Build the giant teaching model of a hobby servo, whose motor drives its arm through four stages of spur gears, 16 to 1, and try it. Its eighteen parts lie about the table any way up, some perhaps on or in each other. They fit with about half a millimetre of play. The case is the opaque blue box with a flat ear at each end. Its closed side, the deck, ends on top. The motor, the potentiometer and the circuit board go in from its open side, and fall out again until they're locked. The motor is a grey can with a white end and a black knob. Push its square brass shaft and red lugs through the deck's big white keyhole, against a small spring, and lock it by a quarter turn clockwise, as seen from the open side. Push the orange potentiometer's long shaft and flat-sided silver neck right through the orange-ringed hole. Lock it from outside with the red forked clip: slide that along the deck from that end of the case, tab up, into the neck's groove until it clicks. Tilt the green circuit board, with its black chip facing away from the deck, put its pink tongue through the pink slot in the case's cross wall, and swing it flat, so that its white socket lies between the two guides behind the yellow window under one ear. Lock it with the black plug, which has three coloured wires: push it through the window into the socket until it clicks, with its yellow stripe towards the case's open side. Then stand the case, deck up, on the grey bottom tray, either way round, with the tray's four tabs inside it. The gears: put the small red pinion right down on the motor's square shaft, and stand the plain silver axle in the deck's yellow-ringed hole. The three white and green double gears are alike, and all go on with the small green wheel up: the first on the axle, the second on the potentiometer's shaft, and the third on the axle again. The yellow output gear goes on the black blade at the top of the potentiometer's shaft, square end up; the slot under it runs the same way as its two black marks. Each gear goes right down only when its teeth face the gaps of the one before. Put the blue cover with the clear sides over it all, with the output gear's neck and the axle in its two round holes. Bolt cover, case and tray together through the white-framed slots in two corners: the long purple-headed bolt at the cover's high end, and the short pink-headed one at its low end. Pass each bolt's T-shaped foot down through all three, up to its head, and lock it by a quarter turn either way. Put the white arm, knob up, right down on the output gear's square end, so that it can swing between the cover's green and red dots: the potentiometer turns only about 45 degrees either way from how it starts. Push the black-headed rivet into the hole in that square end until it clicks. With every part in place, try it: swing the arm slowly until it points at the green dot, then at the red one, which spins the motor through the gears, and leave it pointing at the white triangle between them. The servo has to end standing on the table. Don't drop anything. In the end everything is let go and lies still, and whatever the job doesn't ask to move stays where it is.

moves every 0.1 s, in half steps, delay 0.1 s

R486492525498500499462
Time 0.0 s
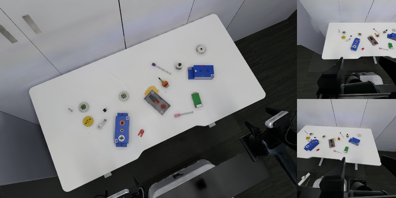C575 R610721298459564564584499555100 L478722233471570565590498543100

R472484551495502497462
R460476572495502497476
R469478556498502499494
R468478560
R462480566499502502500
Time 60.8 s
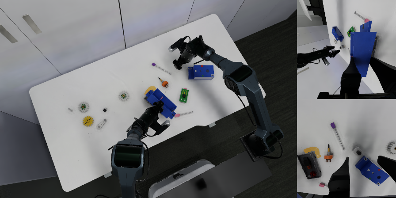C575 R549783382492599511576499565082 L517770320544563564448576461046

hold
R497516501500500500460
R497528501500502500460
R495536502500502500467
R496540500498502499486
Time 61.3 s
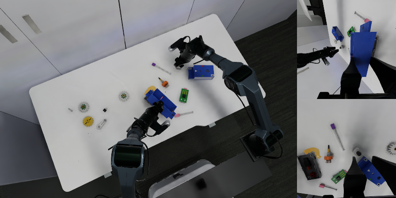C575 R549784383491599512576499565040 L517770320544563564448576461046

R496538498
R498534499
R498532499
R498530499
R498530499
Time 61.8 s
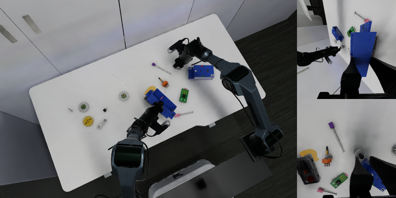C575 R548789383492599511576499564036 L517770320544563564448576461046

R498526499
R501522498
R501518498
R501514498
R502514496
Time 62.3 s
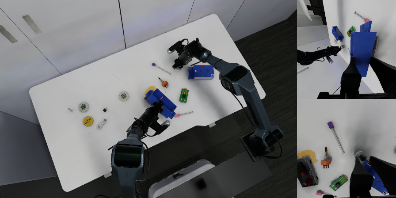C575 R548791383491599511576499564036 L517770320544563564449576460046

R502514496
R502514496
R502512496
R502508496
R501504498
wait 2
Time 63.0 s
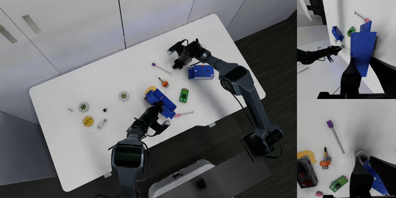C575 R548792383492599511576499564036 L517770320544563564449576460046

R501502498500500500464
R501502498500500500464
R501502498500500500479
R501500498500500500487
R501500498500500500487
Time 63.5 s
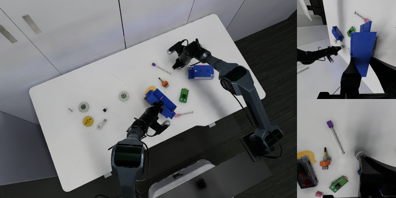C575 R548792383491599511576499564013 L517770320544563564449576460046

R501500498500500500487
hold
hold
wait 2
R501478498
R501452498
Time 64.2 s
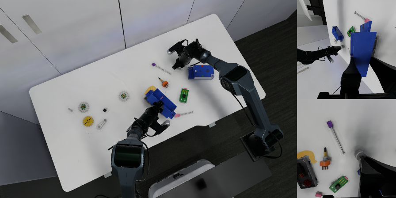C575 R548792383491599511576499564013 L517770320544563564449576460046

R501438494498488508490
R498428495498476519490
R489426481496466527490
R485428475495464529490
R475426464498464532490
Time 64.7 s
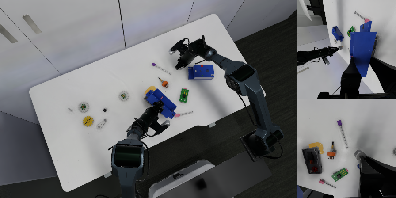C575 R548782378481598505566509575013 L517770320544563564449576460046

R466422455500462533490
R458420443500462533490
R453420436500460533490
R449422430500462533490
R448426423497460534490
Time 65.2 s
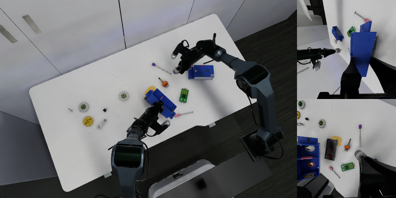C575 R541769366461592495542522588013 L517770320544563564449576460046

R449432421498462532490
R449438421496462531490
R462450440497470525490
R462456440497470525490
R465460444495470524490
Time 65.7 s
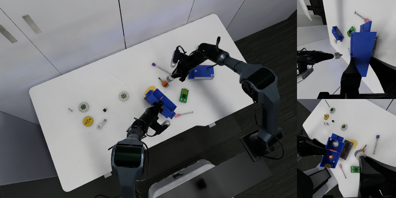C575 R533760353448584484517529594013 L517770320544563564449576460046

R468464450496474522490
R467468452496474522490
R471472458496474522490
R471474462497476521490
R476478467496478518490
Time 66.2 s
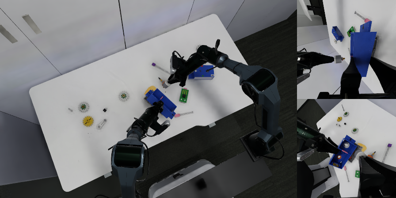C575 R528757345442577474499531595013 L517770320544563564449576460046

R480486473497480516490
R481492475495482515490
R481494480494482517490
R480492482496482518490
R479490484496482518490
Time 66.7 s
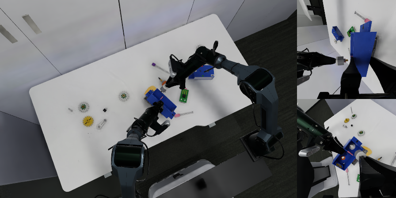C575 R526758340440573467488533594013 L517770320544563564449576460046

R482486487498486514490
R486484491499490513490
R489484495498494510490
R488482497498494508490
R490484498498496508490
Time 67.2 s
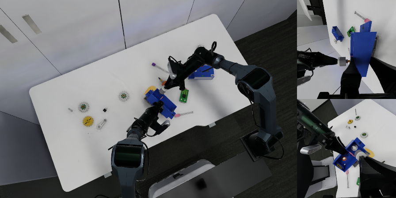C575 R525759339439570463481532593013 L517770320544563564449576460046

R490484498498496508490
R493486497497496505490
R496490500
R497496501
hold
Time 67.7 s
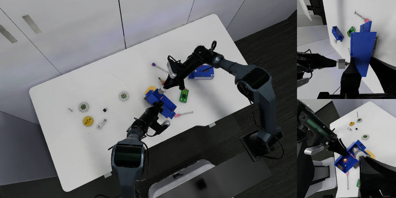C575 R523757339438568461478533592013 L517770320544563564449576460046

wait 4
R495506497
R488512492497502501490
R482524487
R476530484
R483526490
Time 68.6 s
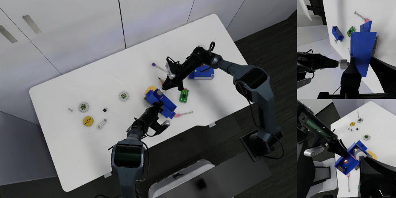C575 R521759337437566459478535591013 L517770320544563564449576460046

R484526492
R487524494
R487524494
R489522495
R491520496
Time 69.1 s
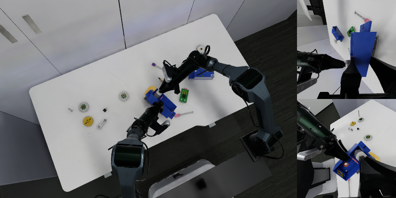C575 R519762335437566459478535591013 L517770320544563564449576460046

R491520496
R491520496
R493518497
R496514498
R498510499
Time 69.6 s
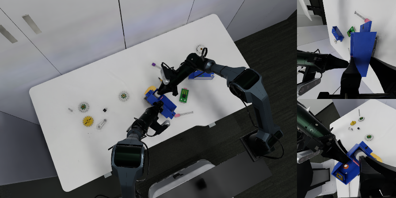C575 R517765333437566459478535591014 L517770320544563564449576460046

R500508500
R501508503
R502508501
R502508501
R502506501
R500504500
hold
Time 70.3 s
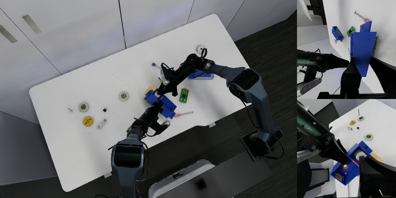C575 R517766334437567461479534592014 L517770320544563564449576460046

hold
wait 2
R502504496
R503508493
R502504492
R497500492
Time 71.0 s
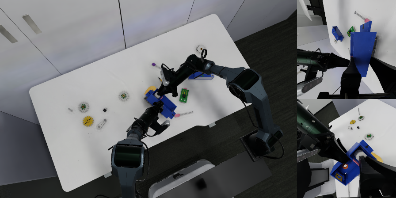C575 R517767333437567461479534592014 L517770320544563564449576460046

R500498500
R501500507
R502500510
R501502512
R498500504
R497498496
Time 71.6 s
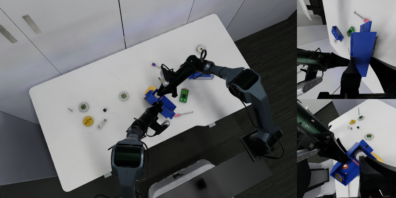C575 R517767333437567461479534592014 L516770320544563564449576460046

R497496492
R497494492
R500496500
R501496503
R502498505
R502500510
R498498504
R496498498
R496496494
R496494494
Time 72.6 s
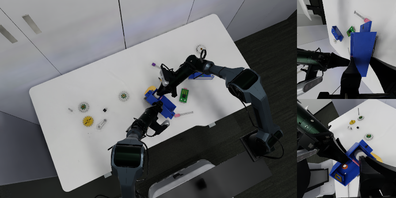C575 R516767333437567461479533592014 L516770320544563564449576460046

R499494497
R499496502
R500498504
R499500506
R498500504
R496502498
R495502496
R494502493
R496502494
R496502494
R496502494
R496502494
R496502494
R498502495
R497502496
hold
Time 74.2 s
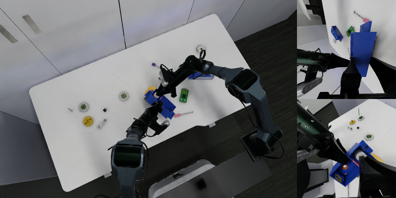C575 R515768333437567461478533592014 L516770320544564564449576459046

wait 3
R502496501
R502496501
R502498501
R502498501
hold
R500500500
R499504497498498499490
R498508495
R496510494
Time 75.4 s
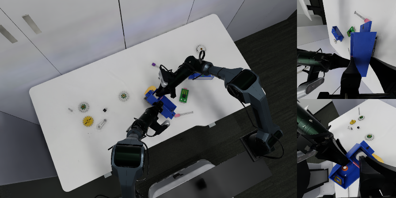C575 R515768332437567461478534592014 L517770320544563564449576460046

R497512492496500498490
R496514489495502497490
R495514491486512491490
R497512492480522486490
R498512490475528482490
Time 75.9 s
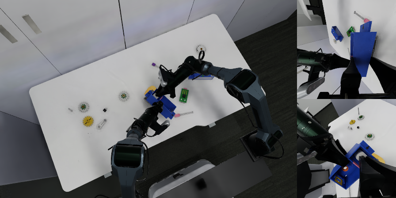C575 R515769332437567460482537591014 L516770320544564564449576460046

R498512490476532480490
R498512490476534480490
R500510491476534480490 L502496501
R500508491476534480490 L502496501
R502506492476534480490 L502496501
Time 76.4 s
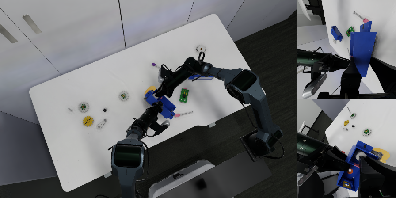C575 R515769332437568464510554584014 L516771320543564563448575459046

R501504494476534480490 L502496501
R503504495476534480490 L502496501
R503502495479532479490 L502496501
R503500495479534479490
R503502495479534479490
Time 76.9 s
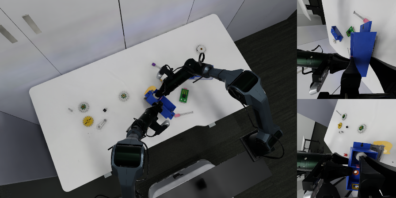C575 R515769332437571467536563569014 L516770320544564563449576459046

R501502494478534481490
R501502494478532481490
R501502494478532481490
R501504494476532480490
R501504494476532480490
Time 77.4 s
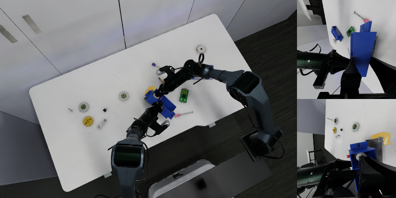C575 R515769332439574470557566548014 L516770320544564564449576460046

R501502494476534480490
R500502496478532481490
R498502495478532481490
R498502495478532481490
R498502495478532481490
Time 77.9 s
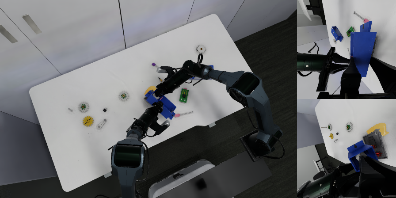C575 R515769332442577472574564521014 L516770320544564563449576460046

R498502495478532481490
R497502496478532481490
R498500495478532481490
R500498500488520488490
R503496504498508495490
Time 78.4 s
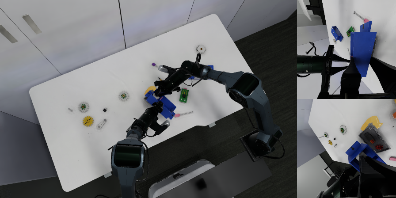C575 R515769332445579473583555495014 L516770320544564563449576460046

R503496504
R503498504
R503500504
R503500504
R503500504
R503500504
hold
R501500503501502498514
R502500501500502500506
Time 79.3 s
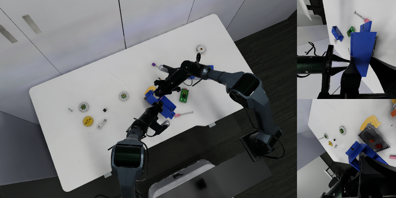C575 R515768332446580473583555495015 L517770320544563564449576460046

hold
hold
R496498503
R496498503
hold
hold
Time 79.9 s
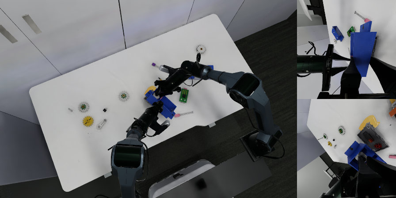C575 R516768332446580473584554495020 L517770320544563564449576460046

hold
hold
hold
hold
R513482506
R525464512
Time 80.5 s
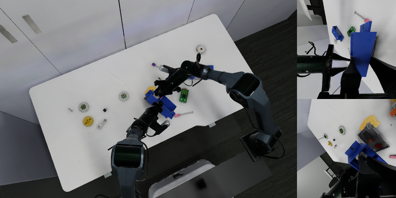C575 R515768332446580473583555495020 L517770320544563564449576460046

R534452516
R544448519
R535468510
R524488500496498494500
R513500495496498494500
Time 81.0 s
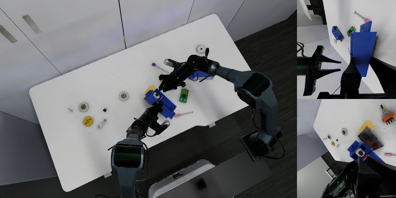C575 R520759336444579475582557495020 L517770320544563564449576460046

R511504494495498496500
R509502495
R507502494
R506502496
R504502500
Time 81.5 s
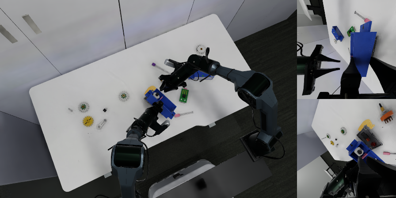C575 R521759335445579473583555495020 L516770320544563564449576460046

R504502502
hold
hold
hold
hold
R505496498515498501532 L484478492
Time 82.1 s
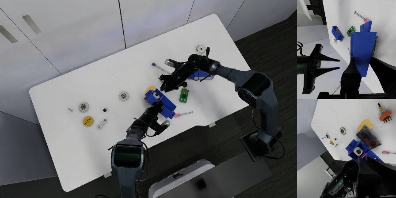C575 R521759335446580473583555495020 L516770320544563564449576460046

R511490494529496500532 L466454482
R510490498529496500520 L469456481
R515490501537494502500 L464450474
R524492500540494499500 L459448470
R522496501536494499500 L469460472
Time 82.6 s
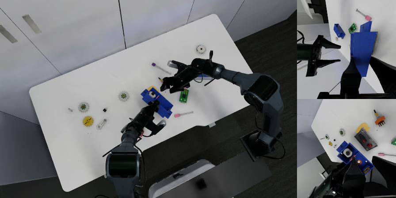C575 R526758334447583485584554505051 L510760318544562565450577460046

R525500503538494498500 L483478481
R532504502541492497500 L493496486
R539512505547490493500 L501502487
R540516510550488492500 L501502489
R534524518551486491500 L500502491
